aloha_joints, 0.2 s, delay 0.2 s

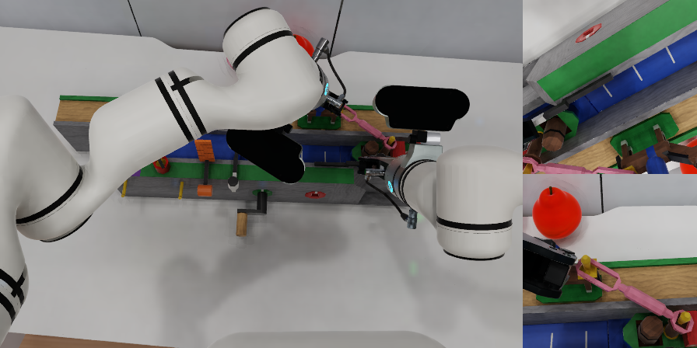R joints 66 84 -154 -104 38 74 97, 403 -125 133, 50 1 -86, 2 -100 1, 15. L joints -73 -108 116 63 138 70 -30, 486 -28 177, 45 -24 -86, 48 88 0, 18. Camera 112 40 771, 38 2 -93, 6 -100 0
[-1.269, -1.885, 2.016, 1.102, 2.413, 1.217, -0.521, 0.29, 1.145, 1.475, -2.681, -1.819, 0.656, 1.291, 1.693, 0.24]

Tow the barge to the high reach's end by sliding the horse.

[-1.165, -1.814, 2.020, 1.221, 2.398, 1.243, -0.499, 0.10, 1.145, 1.475, -2.681, -1.819, 0.656, 1.291, 1.693, 0.03]
